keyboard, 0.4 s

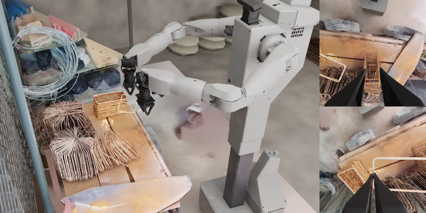R -177 1111 1765, 1 100 1, -5 1 -100, 5. L -73 1054 1494, 3 100 2, 46 0 -89, 34. Base. Camera 1333, 0 56 83, 100 0 0

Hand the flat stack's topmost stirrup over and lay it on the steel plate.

R> d17 f3 s39 q16 x5 L> a29 f12 w34 k1 e9 j1
